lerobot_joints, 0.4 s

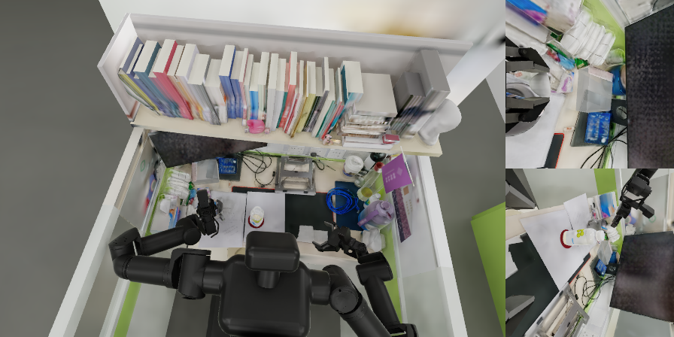R joints 50 -42 -25 -131 -27 7 48, 274 -235 201, 45 79 -42, 87 -50 0, 106. L joints -15 75 -55 -133 88 -6 71, 383 302 155, 69 25 -68, 34 -94 -1, 35. Camera -101 50 1435, 48 3 -88, 9 -100 2
{"right_j1.pos": 50.5, "right_j2.pos": -41.7, "right_j3.pos": -25.1, "right_j4.pos": -130.7, "right_j5.pos": -26.7, "right_j6.pos": 7.3, "right_j7.pos": 48.1, "right_grip.pos": 99, "left_j1.pos": -14.6, "left_j2.pos": 74.7, "left_j3.pos": -55.1, "left_j4.pos": -133.3, "left_j5.pos": 87.7, "left_j6.pos": -5.7, "left_j7.pos": 70.7, "left_grip.pos": 33}

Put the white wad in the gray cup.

{"right_j1.pos": 50.5, "right_j2.pos": -41.7, "right_j3.pos": -25.1, "right_j4.pos": -130.7, "right_j5.pos": -26.7, "right_j6.pos": 7.3, "right_j7.pos": 48.1, "right_grip.pos": 100, "left_j1.pos": -16.0, "left_j2.pos": 75.9, "left_j3.pos": -56.2, "left_j4.pos": -134.2, "left_j5.pos": 87.7, "left_j6.pos": 2.2, "left_j7.pos": 62.3, "left_grip.pos": 0}
